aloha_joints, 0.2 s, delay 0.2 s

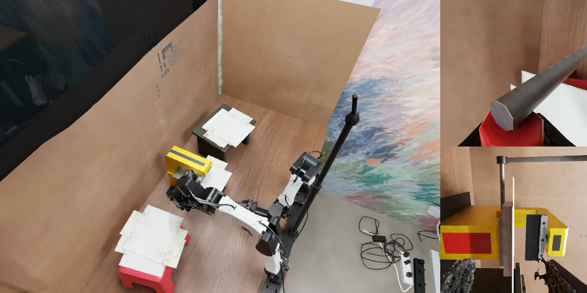R joints 73 109 40 64 67 -87, 275 74 181, 99 11 0, 0 0 100, 54. L joints -4 104 112 -47 -2 87, 511 223 333, 77 -1 -64, -64 0 -77, 29. Camera 106 617 1367, 26 -55 -79, -90 -43 0
[-0.064, 1.817, 1.947, -0.820, -0.039, 1.526, 0.32, 1.269, 1.900, 0.695, 1.119, 1.169, -1.511, 0.60]

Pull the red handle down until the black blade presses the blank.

[-0.064, 1.819, 1.954, -0.821, -0.029, 1.526, 0.31, 1.269, 1.900, 0.695, 1.119, 1.169, -1.511, 0.60]
